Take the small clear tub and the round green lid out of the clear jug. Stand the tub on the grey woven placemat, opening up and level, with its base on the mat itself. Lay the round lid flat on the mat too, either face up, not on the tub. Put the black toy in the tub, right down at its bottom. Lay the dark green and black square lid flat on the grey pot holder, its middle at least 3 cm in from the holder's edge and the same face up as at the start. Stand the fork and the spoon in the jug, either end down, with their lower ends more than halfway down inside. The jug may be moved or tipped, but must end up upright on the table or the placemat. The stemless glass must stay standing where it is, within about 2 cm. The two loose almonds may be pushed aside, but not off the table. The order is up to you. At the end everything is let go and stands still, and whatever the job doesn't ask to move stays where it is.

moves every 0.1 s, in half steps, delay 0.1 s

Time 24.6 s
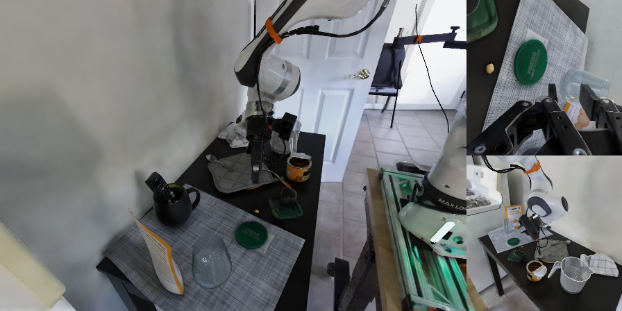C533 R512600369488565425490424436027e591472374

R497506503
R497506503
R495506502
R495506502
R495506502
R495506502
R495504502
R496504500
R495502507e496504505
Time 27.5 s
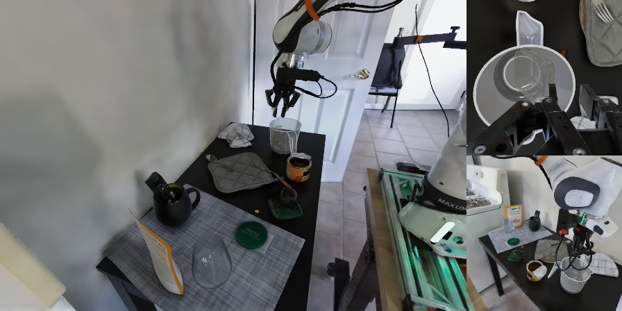C533 R542590458487599490403485482027e607467377

R521482517505516498500e513494490
R514488503503510499500
R512492496
R510492496
R511494494
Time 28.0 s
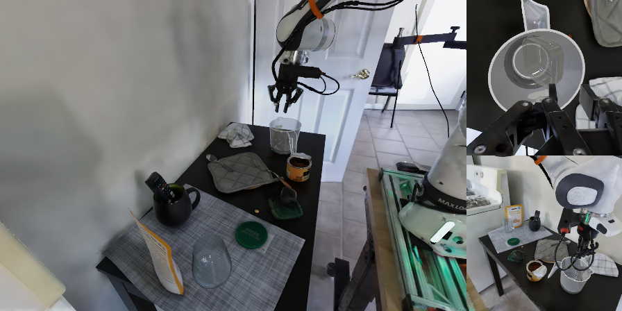C533 R545588462487599494402486489027e608466376

R511494494
R509494493
R510496491
R507498492
R505498493
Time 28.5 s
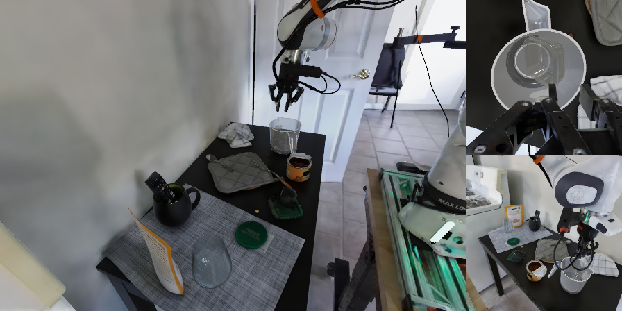C533 R546587462487599495401487491027e609466376

R501500496
hold
hold
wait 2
R499530502492500514494
R499558504485500528494
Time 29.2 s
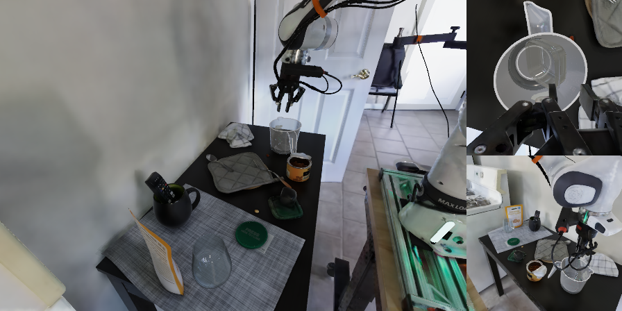C533 R546587461487599494401487491027e609466376

R500584506478502541494
R502598516479502543500
R499582519484500535500
R486572514490500524500
R472556511495498517500
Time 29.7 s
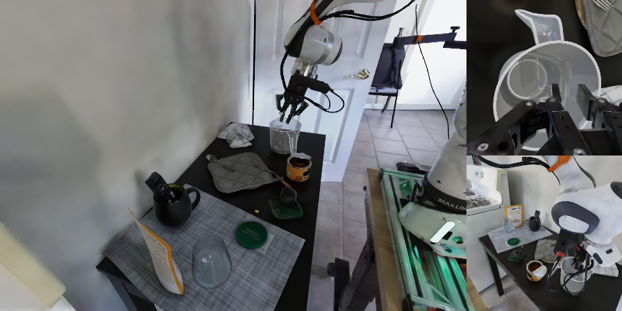C533 R549599460468593483406467496020e607469382

R462546509499498514500
R463540511499498513500
R469536513500500511500
R474532516500500511500
R476528516500500511500
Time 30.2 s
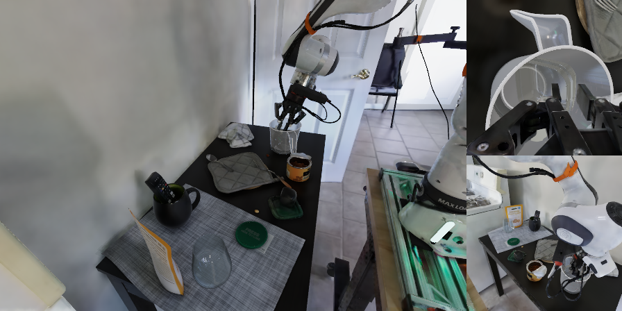C533 R546607459464591480407463497020e605472387

R476526516500500511500
R478526517500500511500
R478526517501500509500
R480520518501500509500
R480516518502500507500
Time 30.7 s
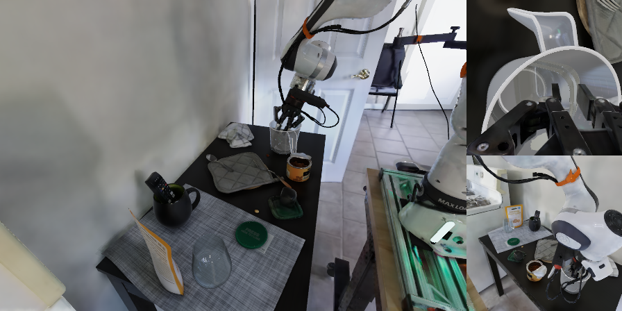C533 R545610458462590479408461497020e604473389

R483510517502500507500
R483508517502500507500
R483506517502500507500
R483506517502500507500
R488508515502500507500
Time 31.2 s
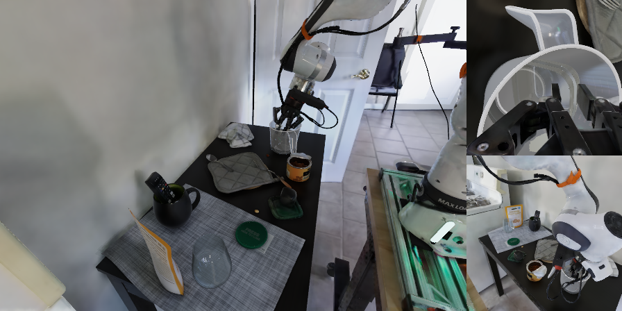C533 R544611459461590480408460497020e603474390

R491508512
R495506507
hold
hold
R499496497
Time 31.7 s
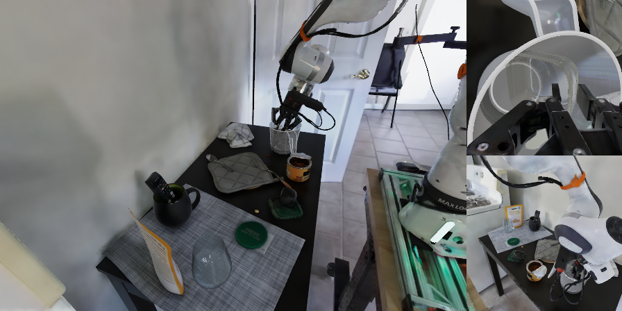C533 R543612461459589480410458497020e603475392

R501496496
R503496497
R503496497
R503496497
R503496497
R503496497
R503496497
R503496497500500500479
R503496497500500500479
R503498497500500500482
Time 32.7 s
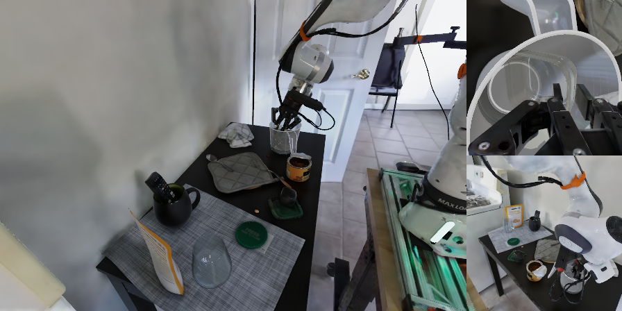C533 R542612461459589480410457496013e603475392

R504498495498500499492
R504500495
R503500497
hold
hold
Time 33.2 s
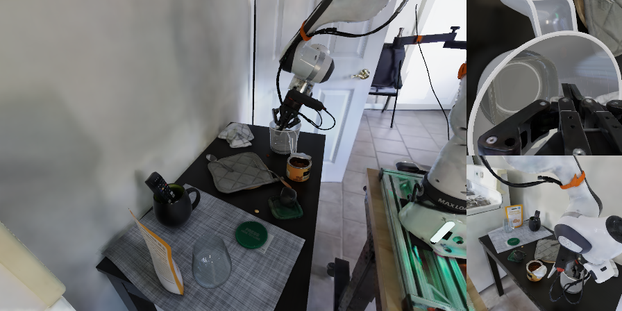C533 R543612461459589480410457496000e603475391

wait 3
R498478499
R497456501
R499420504
R499392504
R499366504
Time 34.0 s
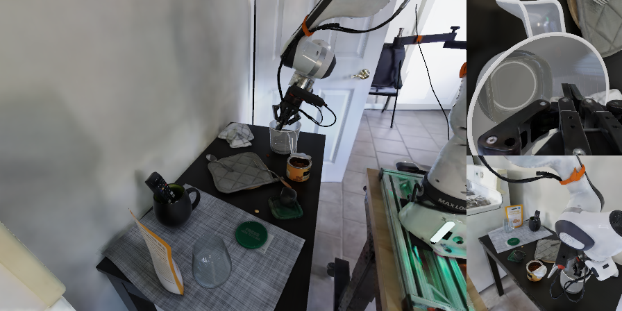C533 R543606461458589479410457497000e605473389

R499350502
R500346500
R500346500
R500394500
R499442502
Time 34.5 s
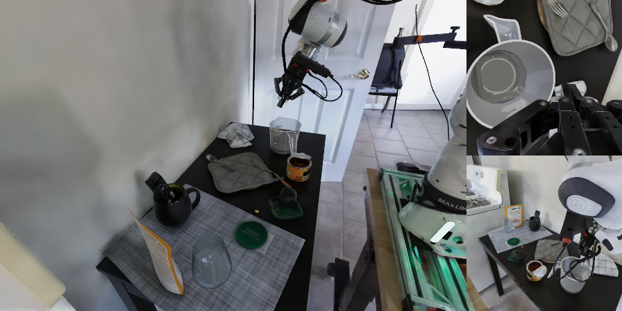C533 R542579461457588480410456497000e612466378

R499484502
R499506504
R498510506
R497508507
R496504509
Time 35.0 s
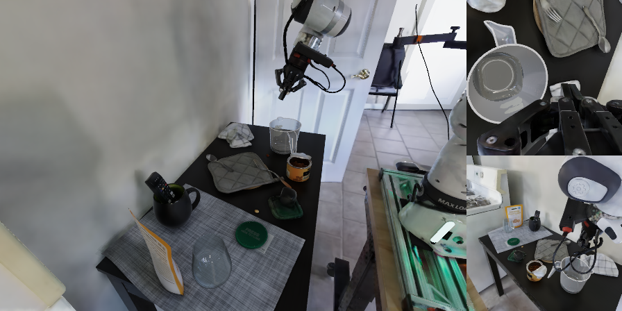C533 R543574460459589479410457497000e614464374

R496500509
R498498506
R499496504
R500498500
hold
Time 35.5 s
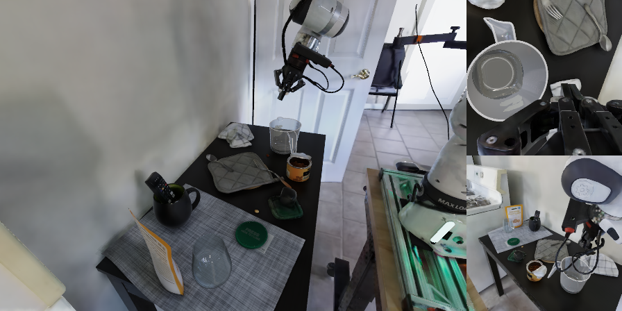C533 R542574462459589479409458497000e613465376

hold
hold
R509510504512490503530
R518520509524480505530
R526530517536472508527
R534538518542468508518
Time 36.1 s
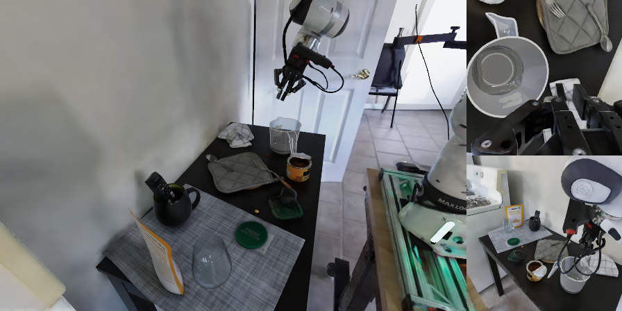C533 R543575463459589481410457490016e613465376

R536538517543466511509
R535534514545466511500
R535530514544466513500
R536526512546466514500
R539526511546468514500
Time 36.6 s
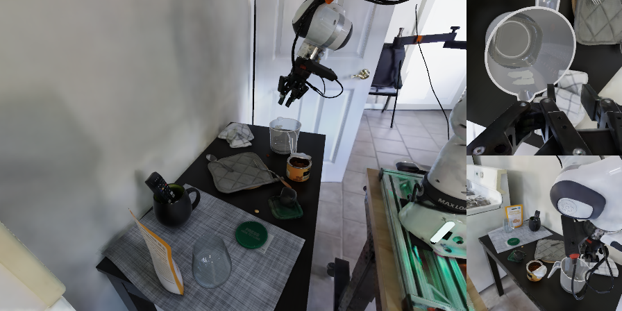C533 R548583467458591494417459461030e613465375

R541526512546468514500
R542526512547468512500
R544526513545466511500
R544526515546466509500
R545528518546468508500
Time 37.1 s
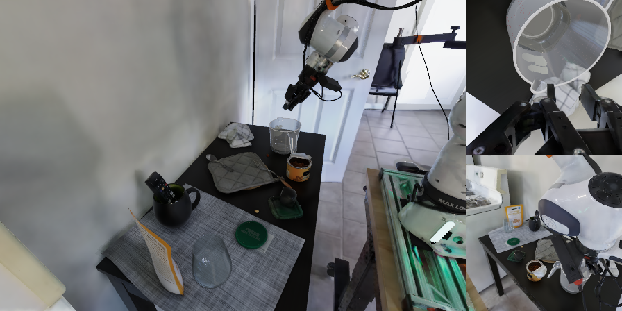C533 R553589470451587506432465435030e614465376

R544532520548468508500
R544538520547468506500
R544542520547468506500
R545546522546468503500
R526550521536478501500
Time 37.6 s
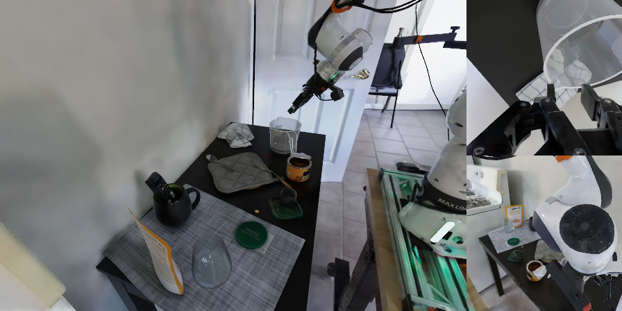C533 R558593474442580516450481415030e614466378

R509550516524486499500
R492546514513494499500
R485538516510496497500
R487534516509498499500
R493530517509500499500
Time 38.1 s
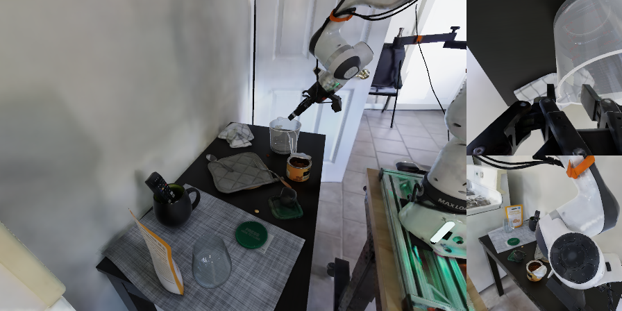C533 R558600475439577519459489410030e611468383

R499526514507502498500
R499524513508502497500
R499524513508502497500
R499522513508502497500
R504520510506502496500
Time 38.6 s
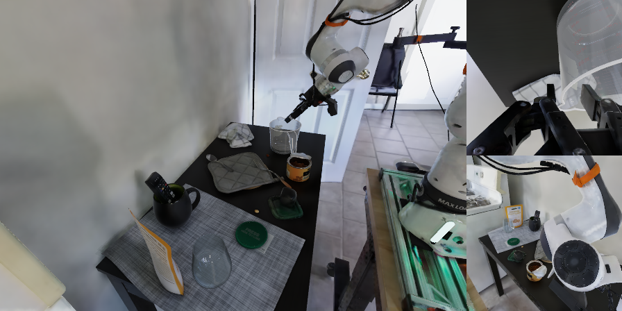C533 R555604477438576519460490409030e610470387

R507516509506502496500
R510512508506504496500
R510508506506504496500
R510506506506504496500
R511506504506504496500
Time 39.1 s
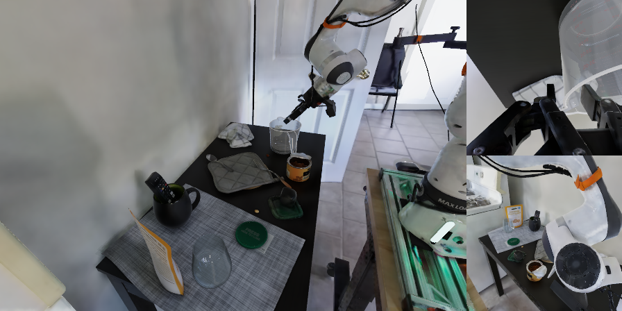C533 R554605477438576519460490409030e609471388

R509506504506502496500
R508506501
R507504498
R505502498
R503500497
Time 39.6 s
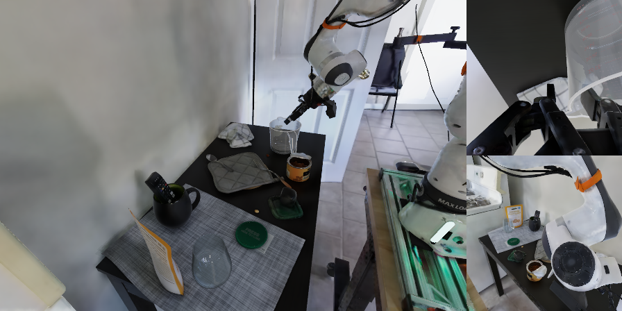C533 R555606478439576522459494409030e609471389

R501498496
R501498496
R500498496
R501498496
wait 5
R500496500500500500470
R500496500500500500470
R501496498500500500473
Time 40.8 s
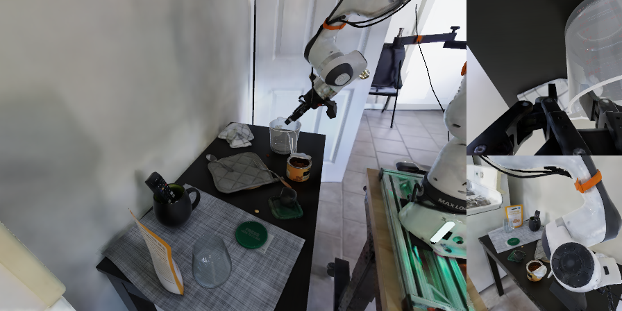C533 R556606478440576522459493409022e609471389

R501498498500500500483
R501498498500500500492
R500500500500500500493
R500500500500500500493
hold
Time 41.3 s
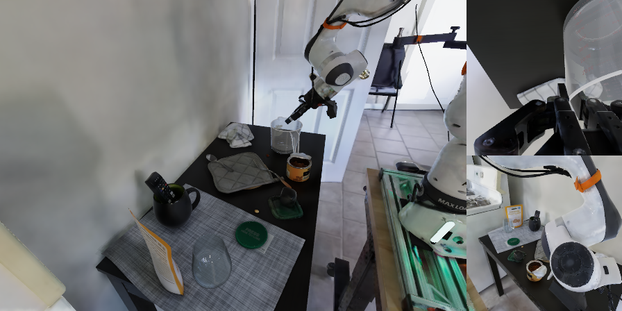C533 R556606478439576522459494409007e609471388

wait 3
R495482519497492492493
R491464539495482485493
R482462551494472478493
R472468555491466475493
R464482548489464472493
R463498545487462469493
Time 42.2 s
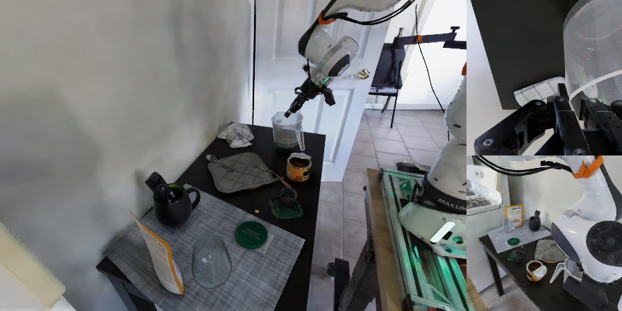C533 R555600483446583513472497404007e609471388

R463510545487462467493
R466518549486460464493
R468520548489460463493
R470522544491460464493
R470524533496460462493
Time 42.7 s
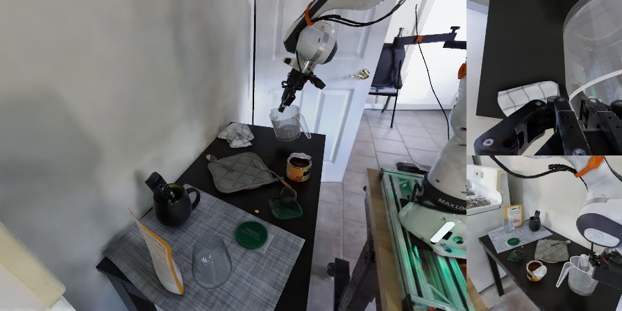C533 R549597488463593497498495400007e604475393

R472526521500460461493
R473528513504460463493
R476526506506460464493
R479524505507462462493
R481522503507462462493
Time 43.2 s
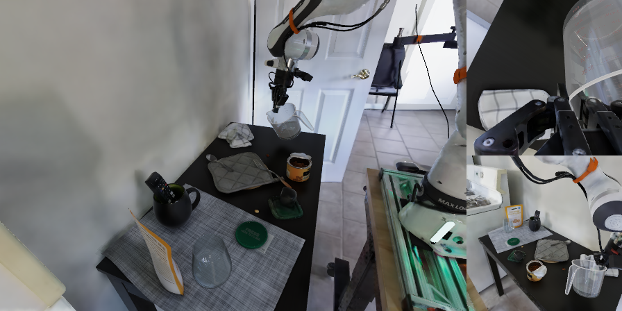C533 R543599489484598493524497403007e597480396

R481520503509462461493
R481520505509460461493
R483520504509460461493
R483520504509460461493
R488522504513460462493
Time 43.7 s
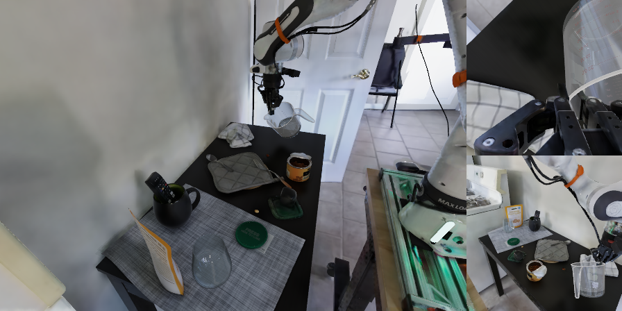C533 R539600487505600498549496413007e590483394

R491524501516460465493
R498528495521460468493
R501530492524458471493
R506532485527458474493
R508532480529458477493
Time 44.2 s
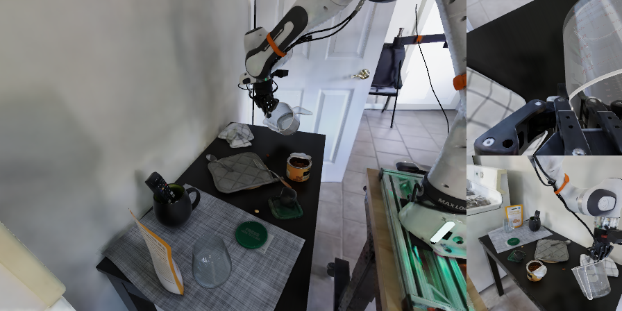C533 R536603485522597513569494428007e584484391

R510526474529458477493
R512520470530460479493
R511516468530460479493
R509514467529460481493
R509518471533464481493
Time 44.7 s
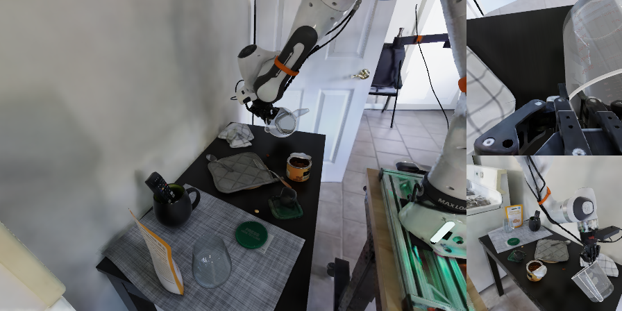C533 R536609481528588537586494449007e580483384

R508520475536470480493
R508524484542480482493
R507526494543490485493
R502526505537496487493
R499524514535500488493
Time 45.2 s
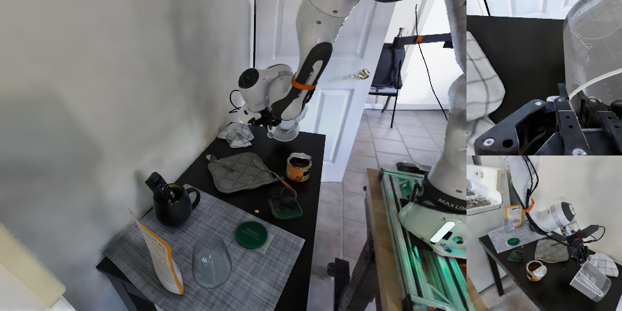C533 R537612476530575559592493462007e575483375

R498522521534500490493
R499516525537500489493
R498510527535500488493
R496504526533502487493
R493498528532502489493
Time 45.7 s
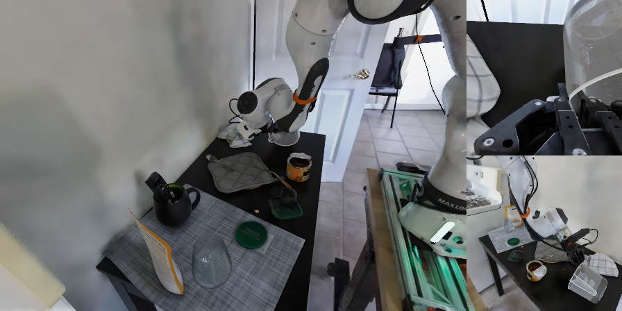C533 R538617475533564570592494462007e567489370

R493492529532500491493
R493490529530500490493
R493488528527500491493
R493488528527500491493
R493486528527498491493
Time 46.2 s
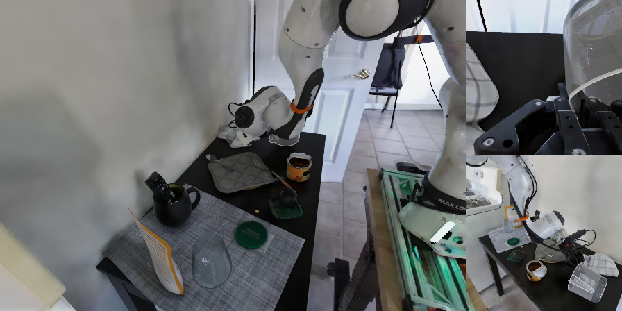C533 R538618475536555576592495460007e563493367

R492486525527498491493
R492488525527498491493
R490488524527498491493
R490488524522498494493
R490486524519498495493
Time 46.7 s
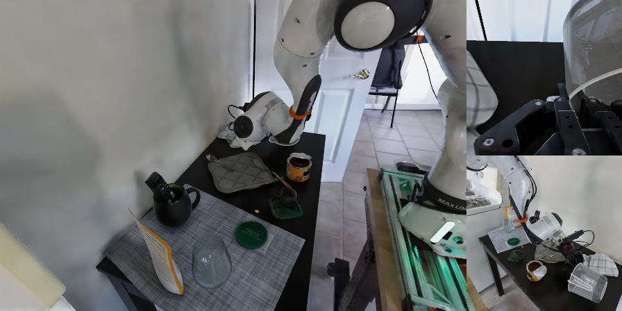C533 R538618476538547580591495460007e560496365

R490486524517498496493
R491484522515498495493
R491484522514498497493
R492490516512498496493
R494494510507500498493
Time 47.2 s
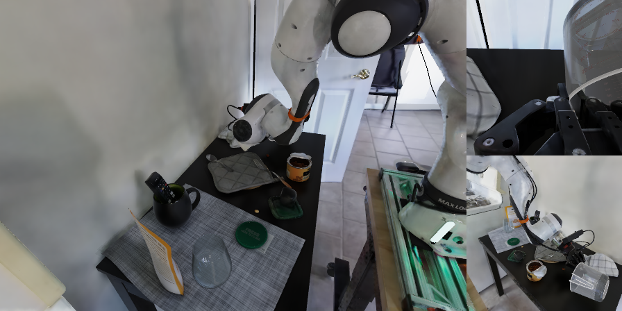C533 R538617478538543582592496460007e558498364

R496500505
hold
hold
hold
R503500497
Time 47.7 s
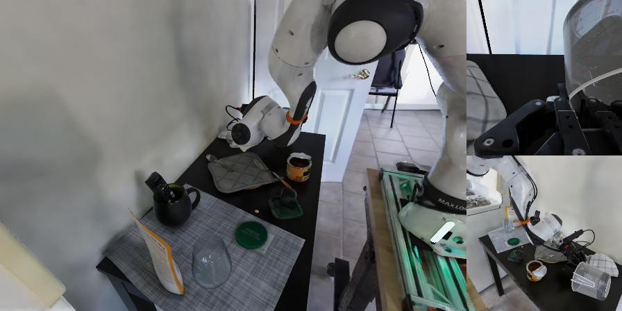C533 R537616479538540584592496460007e557500363

R503500497
R503500497
R503500497
R503500497
R503500497
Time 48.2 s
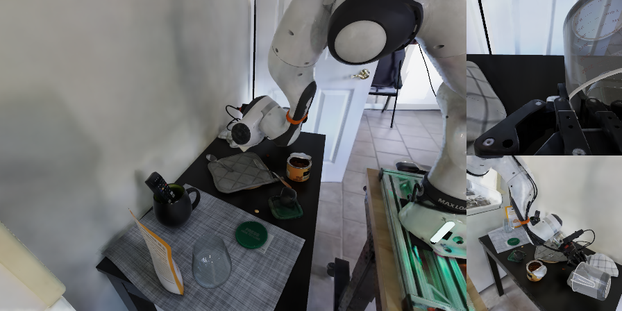C533 R537616479538540584592496460007e557500363

R503500497
R503500497
R503500497
R503500497
R508500507
